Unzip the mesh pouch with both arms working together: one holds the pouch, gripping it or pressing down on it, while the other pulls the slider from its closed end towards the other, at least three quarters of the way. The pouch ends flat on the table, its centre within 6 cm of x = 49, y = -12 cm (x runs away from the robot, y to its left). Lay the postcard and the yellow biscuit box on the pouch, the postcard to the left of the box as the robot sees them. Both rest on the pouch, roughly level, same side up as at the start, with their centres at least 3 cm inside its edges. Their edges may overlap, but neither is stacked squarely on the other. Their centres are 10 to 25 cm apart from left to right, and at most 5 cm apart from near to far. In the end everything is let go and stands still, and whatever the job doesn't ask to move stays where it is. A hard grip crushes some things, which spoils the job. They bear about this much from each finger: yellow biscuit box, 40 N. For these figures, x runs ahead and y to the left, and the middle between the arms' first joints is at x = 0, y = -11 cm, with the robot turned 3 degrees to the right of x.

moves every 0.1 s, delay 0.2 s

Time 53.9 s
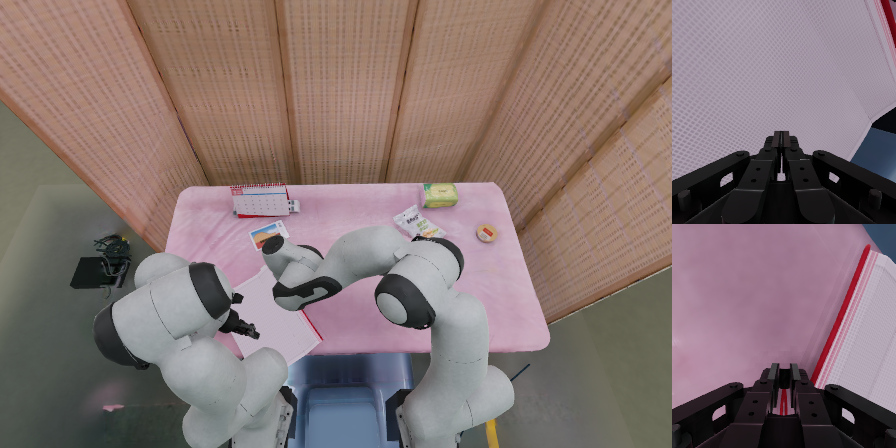C558 R473801363521597486448499415010e542667325 L435808333554583486580444480002e429649302

R478516548500503498490 L501507497
R484517539500503498490 L501507496
R487517535501503498490 L501507496
R489517532501503498490 L501507496
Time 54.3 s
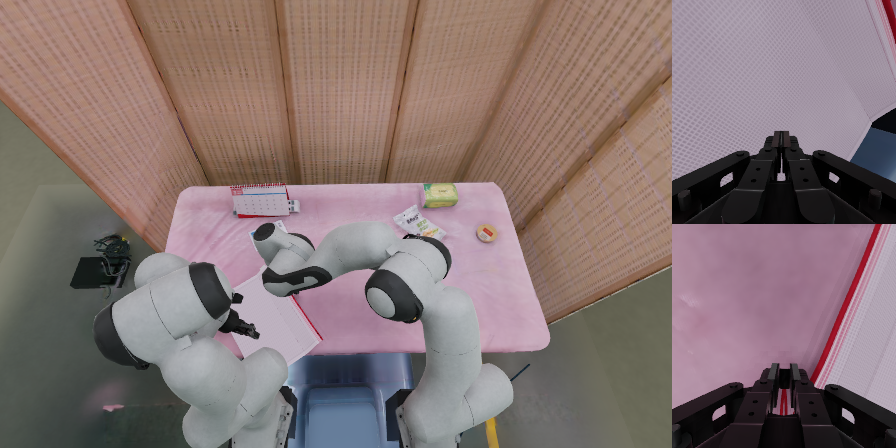C558 R466801372521597486448499415010e539673329 L435808333554583486580444480002e429649302

R491517530501503498490 L501507496
R492516528501503498490 L501507496
R494516526501503498490 L501507496
R495516524501503497490 L501507496
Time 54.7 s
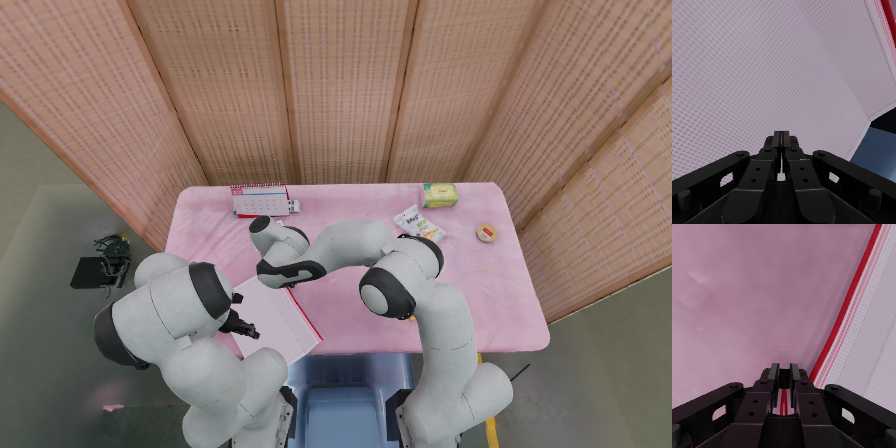C558 R463801377520597485448498415010e536678331 L435808333554583486580444480002e429649302

R496516523502503497490 L501507496
R497517522502502497490 L501507496
R497517522502502497490 L501507496
R498517520502502497490 L501507496
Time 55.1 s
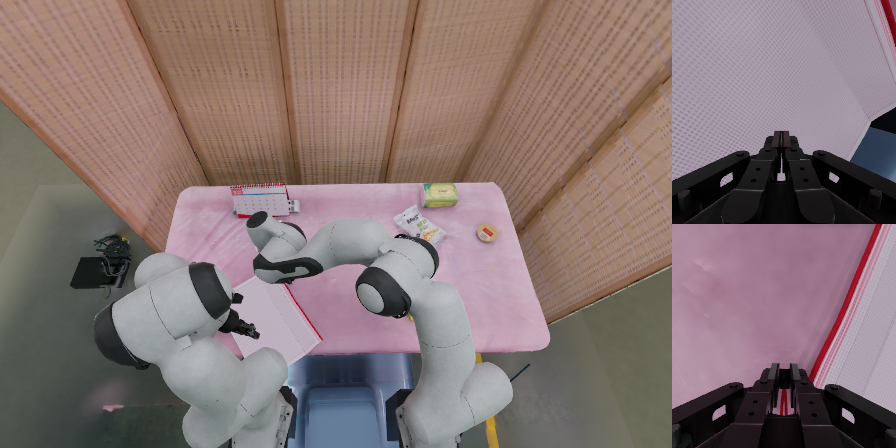C558 R460801380521597485448498415010e535680333 L435808333554583486580444480002e429649302

R500517518502502498490 L501507496
R501516515502503498490 L501507496
R502516513502503498490 L501507496
R502516513502503497490 L501507496
